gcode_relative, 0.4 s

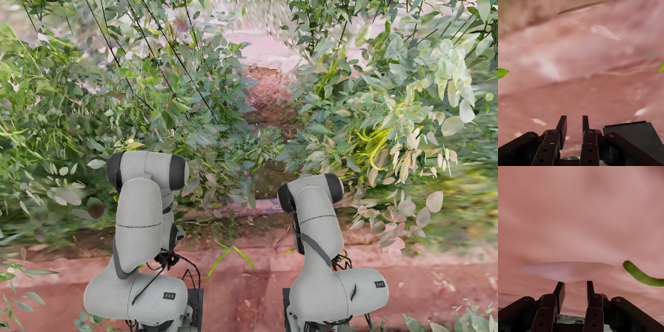R 214 -459 14, -57 -39 -72, 57 -82 -1, 31. L 210 337 145, -40 9 -91, -22 -98 0, 23. Camera -126 -11 1509, 54 -2 -84, -1 -100 2

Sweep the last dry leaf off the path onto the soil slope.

T1 G91 G1 X8.1 Y6.8 Z0.1 A0.0 B0.0 C0.0 S31.2
T2 G91 G1 X0.0 Y0.0 Z0.0 A0.0 B0.0 C0.0 S22.3
